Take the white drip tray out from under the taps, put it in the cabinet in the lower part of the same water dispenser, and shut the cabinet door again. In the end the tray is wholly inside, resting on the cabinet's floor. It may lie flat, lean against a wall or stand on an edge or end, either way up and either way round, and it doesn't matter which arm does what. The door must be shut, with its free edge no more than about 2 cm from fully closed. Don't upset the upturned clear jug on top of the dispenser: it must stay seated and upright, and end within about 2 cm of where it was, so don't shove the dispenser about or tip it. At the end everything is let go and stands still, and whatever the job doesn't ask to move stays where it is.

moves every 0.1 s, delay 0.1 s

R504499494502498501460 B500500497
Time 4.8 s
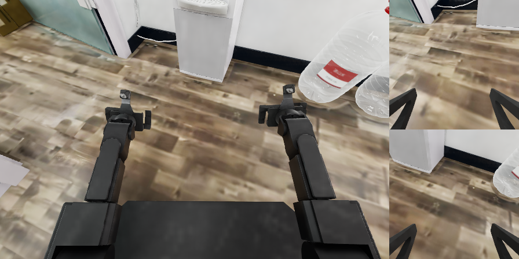C560 R575630351509552585599487497100e581609232 L443634349491554584599515500099e436609232

R509497486503496502460 L498501500
R516495474505494503460 L498501500
R528493465507493502460 L498501500
R527494470505495501460 L498501500
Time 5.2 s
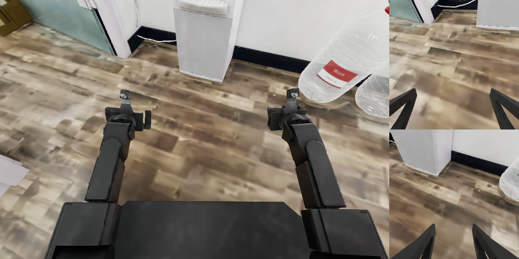C560 R577628344498546589600492506034e586607225 L443634349491554583599515500099e436609232

R523492472505494501466 L498502500
R518487472508492504486
R525490468506493502500
R527494466505493501500
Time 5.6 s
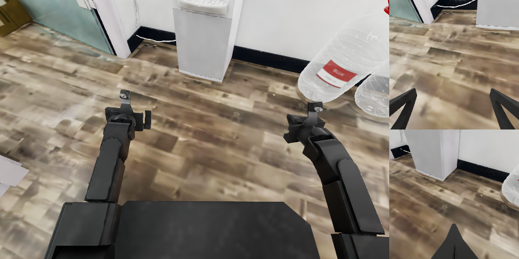C560 R584625334487539591599496516000e596603213 L443634349491554583599515501099e436609232

R523490468507492502500
R523491469506492502500
R523493470505493502500
R521494473505494502500
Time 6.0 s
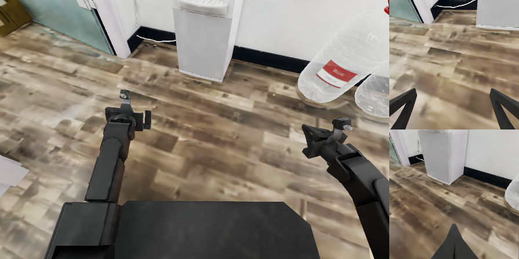C560 R590621323473527592596499529000e606596203 L443634349491554584599515500099e436609232

R519498475503495502500
R518502479501496502500
R515503486
R514502489500499500500
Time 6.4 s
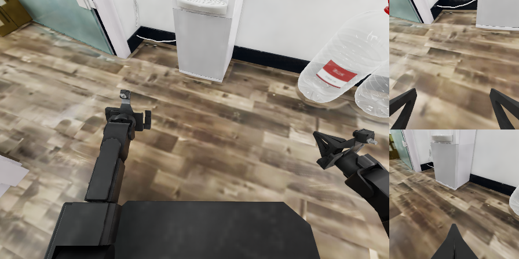C560 R595619316466523591594499535000e612590197 L443634349491554584599515500099e436609232

R510500488501498501500
R512502488500499501500
R512502489500500501500
R510502490501499501500
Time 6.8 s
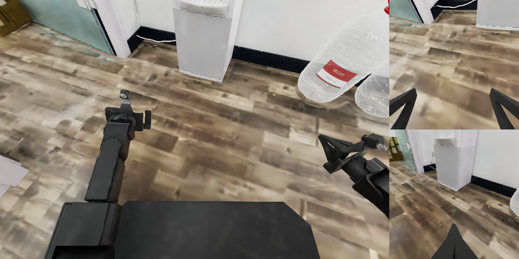C560 R596618313463519591592500538000e614588196 L443634349491554584599515500099e436609232

R511502490
R512503490500499500500
R509502492
R509504495
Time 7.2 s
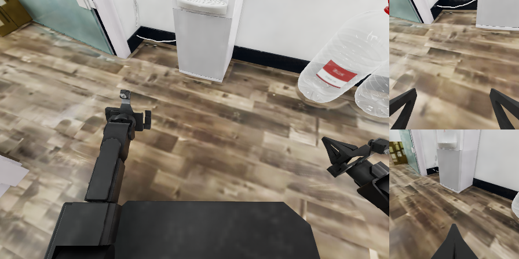C560 R597617311460517590591500541000e615587194 L443634349491554584599515500099e436609232

R507503496
R506503496
R506503496
R506503496
R505502497
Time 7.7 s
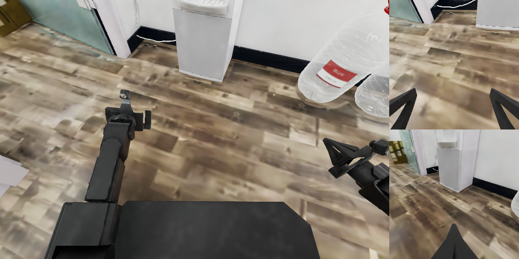C560 R598618310460518590592500540000e615586194 L443634349491554584599515500099e436609232

R503500499
hold
hold
hold
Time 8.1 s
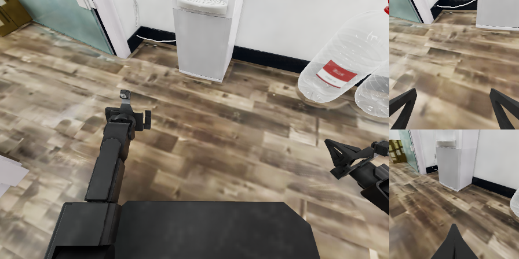C560 R599618310461518590592500540000e616585194 L443634349491554584599515500099e436609233

hold
B505501501
B510502501
B515503502
B518504502
B520504502
B520504501
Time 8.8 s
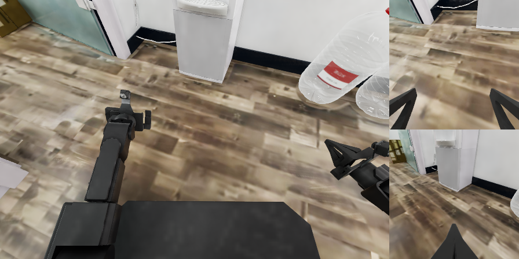C560 R599618311461518590592500540000e616585195 L443634351491554584599515501099e435609233

B520504502
B520504502
B520505502
B520505502
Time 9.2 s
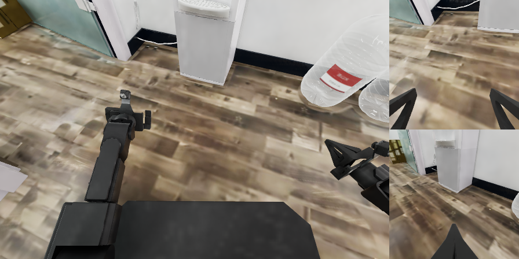C559 R599617310461518590592500539000e615584194 L443632351492554584599515500099e435607234

B519505502
B519504502
B519504502
B520504502
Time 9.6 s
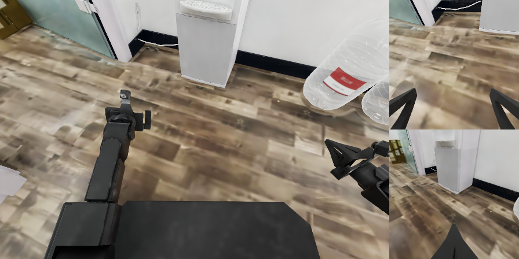C559 R598611310461518590592500540000e615578194 L441626349491554584599515501099e434601232

B520504502
B520505502
B520505502
B520505502
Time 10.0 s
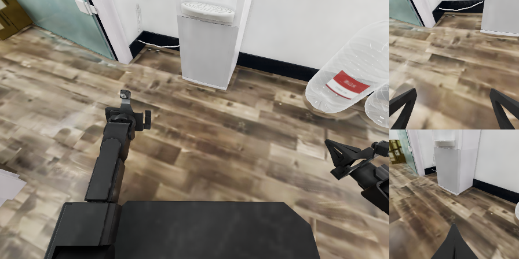C559 R595614312460518590591500541000e613581197 L439629351490554583599515502099e433604233

B520505502
B520504502
B519504502
B519504502
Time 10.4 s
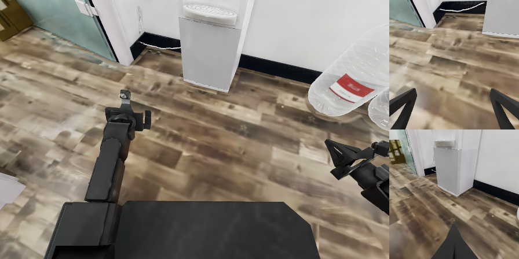C559 R594615314460518590591500541000e612582198 L437630352490554583599515502099e431605235

B519504502
B519505502
B520505502
B520505501
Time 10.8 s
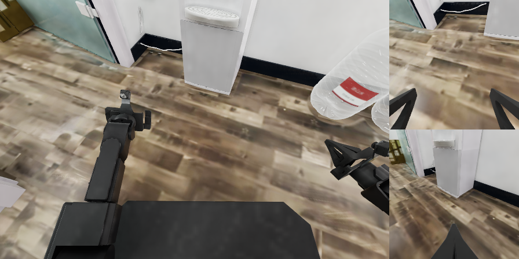C559 R596617316462518591592500539000e612584200 L440632357492554584599515500099e432607240

B520504502
B520504502
B520504502
B520504502
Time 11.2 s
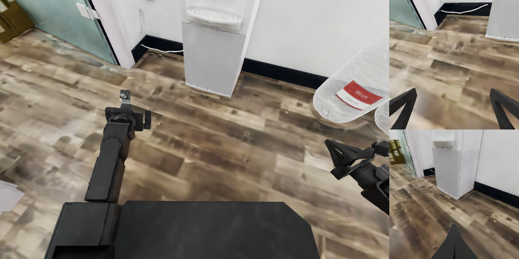C559 R598619309461518590592500540000e615586193 L442635348491554584599515501099e435610231

B520505502
B520505502
B520505502
B520505502
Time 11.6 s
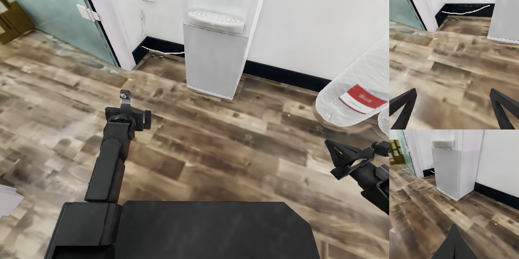C559 R597616313460518590591500541000e616583197 L441631350490554583599515502099e435606233

B519504502
B519504502
B519504501
B519504501
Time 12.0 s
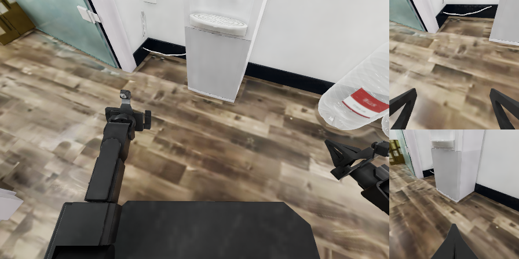C559 R597617312461518590592500540000e614584197 L441632352491554584599515501099e434607235

B520504502
B520505502
B520505502
B520505502
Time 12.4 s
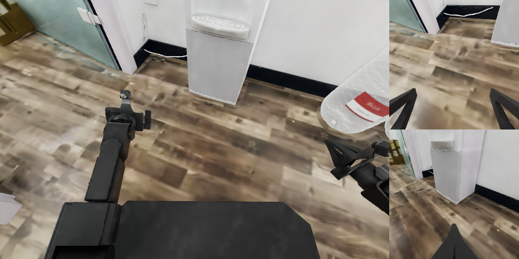C559 R600619312460518590592500540000e617586197 L443634351491554584599515501099e437609234

B520505502
B520504502
B520504502
B520504502
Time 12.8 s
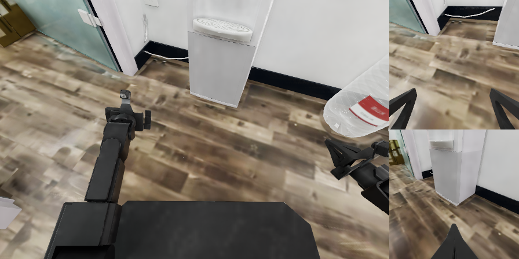C559 R596617315460518590591500540000e613584199 L439632354491554583599515501099e433607237

B519504502
B519505502
B519505502
B520505502
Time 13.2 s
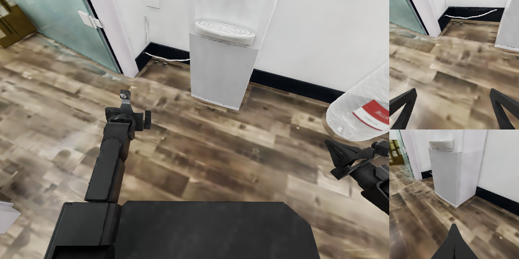C559 R597619312461518590592500539000e613586196 L441635352492554584599515500099e433610235

B520504502
B520504502
B520504502
B520504502
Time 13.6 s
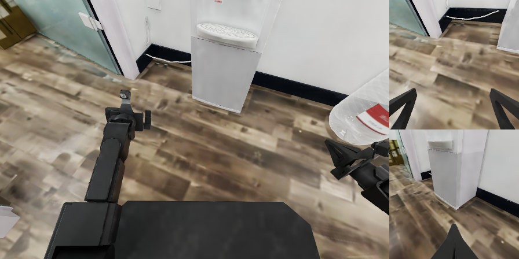C559 R596613313460518590591500541000e613581198 L439629352491554583599515501099e433604235

B520505502
B520505502
B520505502
B519504502
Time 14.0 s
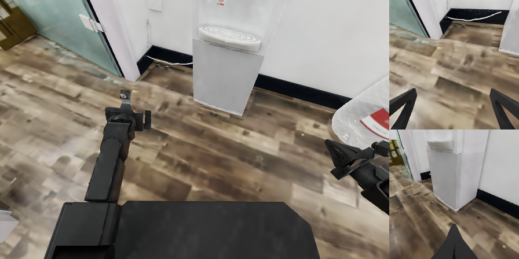C560 R597618310461518590592500540000e614585194 L441633350491554584599515500099e434609232

B519504502
B519504502
B519504502
B520505502
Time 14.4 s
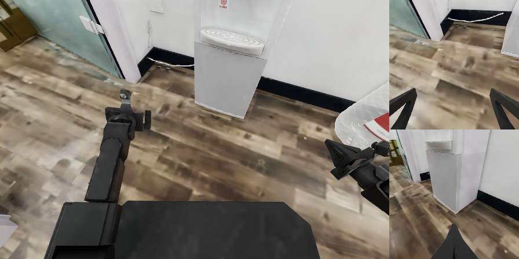C559 R598617313460518590591500540000e616584197 L442632352491554584599515501099e435607235

B520505502
B520505502
B520505502
B520504502
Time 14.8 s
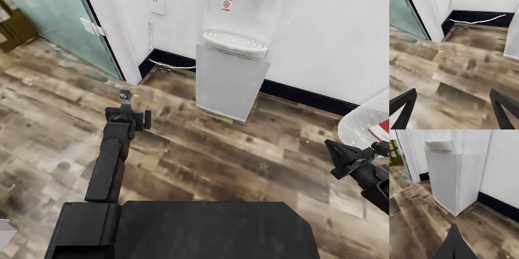C560 R599617312460518590591500541000e617584197 L442633350490554583599515501099e437608233

B520504502
B520504501
B520504501
B520505502
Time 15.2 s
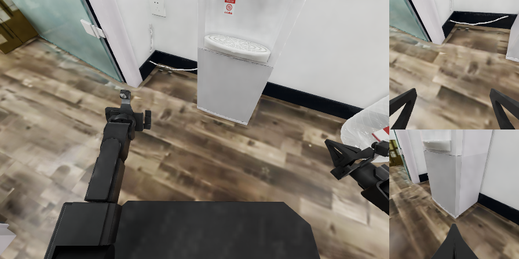C559 R597617309460518590591500541000e614584193 L440633348491554583599515501099e434608230

B519505502
B519505502
B519504502
B520504502
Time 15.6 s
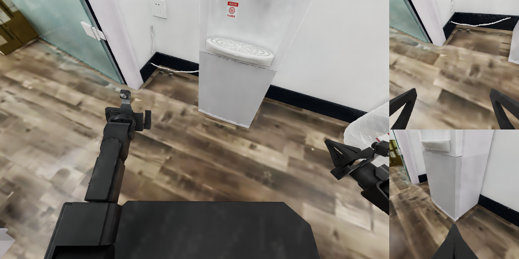C559 R596617311461518590592500540000e613584196 L440632352491554584599515500099e433608234

B520504502
B520504502
B520505502
B520505502
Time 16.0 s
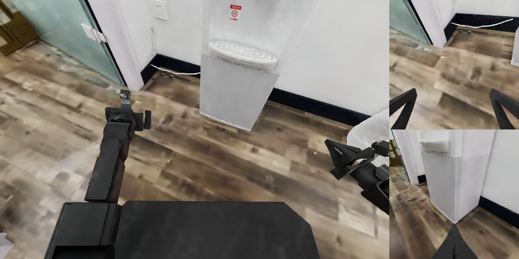C559 R597613313461518590592500540000e614581198 L440629353491554584599515501099e433604236

B520505502
B520504502
B520504502
B520504502
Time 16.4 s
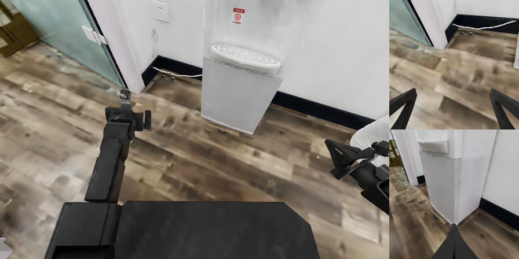C560 R598616307462518591592500539000e613583191 L442632348492554584599515499099e433607231

B519504502
B519505502
B519505502
B520505502
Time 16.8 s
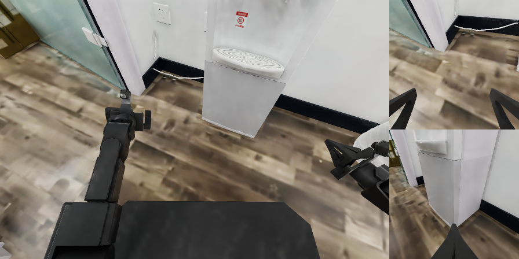C560 R600621313460518590591500541000e618588197 L444636352491554583599515501099e438611234

B520504502
B520504502
B520504502
B520504502
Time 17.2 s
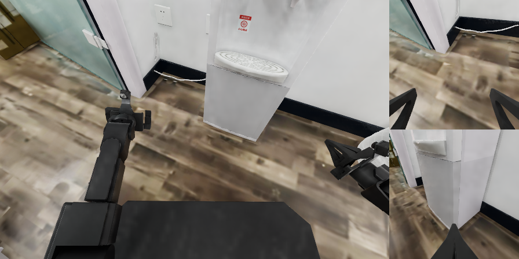C558 R592615313460518590592500540000e610582197 L436630352491554584599515501099e429605235

B520505502
B520505502
B520505502
B520504502
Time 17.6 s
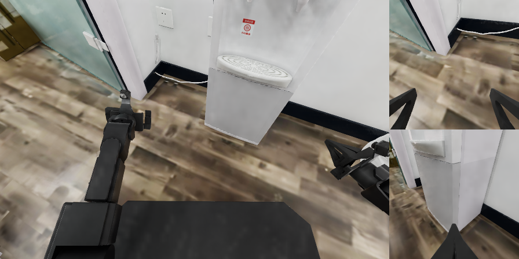C559 R599618311461518590592500540000e615585195 L442633351491554584599515500099e435608234

B520504502
B519504502
B519504502
B519505502
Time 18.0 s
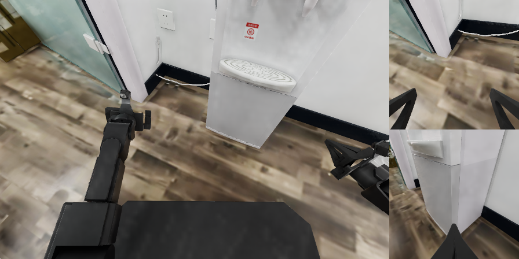C559 R595614312461518590592500539000e611581196 L439630353492554584599515500099e431605235

B520505502
B520505501
B520504501
B520504502
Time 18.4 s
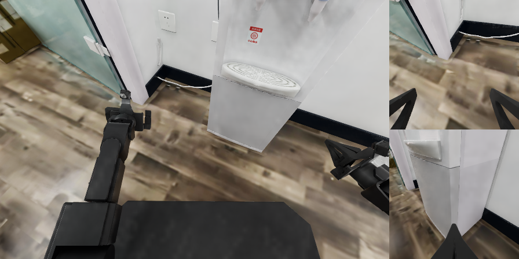C559 R597618309462518591592500539000e613585193 L441633350492554584599515500099e433608233

B520504502
B520504502
B520505502
B520505502
